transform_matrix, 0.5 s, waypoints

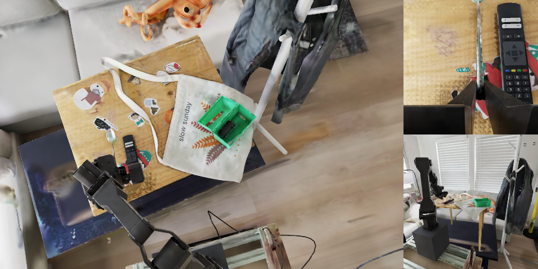R 376 207 47, 48 0 -88, -1 -100 0, 6. Camera 113 -19 1105, 29 -7 -96, -26 -96 0
matrix: 0.878 -0.011 0.478 0.376 -0.011 -1.000 -0.001 0.207 0.478 -0.004 -0.878 0.047; gripper: 0.006

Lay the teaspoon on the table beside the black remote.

matrix: 0.879 -0.011 0.477 0.375 -0.012 -1.000 -0.002 0.207 0.477 -0.004 -0.879 0.036; gripper: 0.001
